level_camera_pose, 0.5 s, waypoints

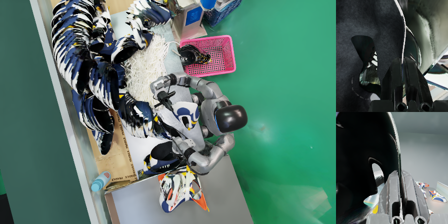R 13 943 49, 47 -56 -69, -87 -14 -48, 3. L 53 1215 -229, 0 79 -61, 54 -52 -67, 3. Camera 1322, 0 100 4, 100 0 0
R503736262547444431413486452003 L513804193500579439554448433003

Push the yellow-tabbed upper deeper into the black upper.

R503736262547446430413486452000 L519804194497582442552452429000
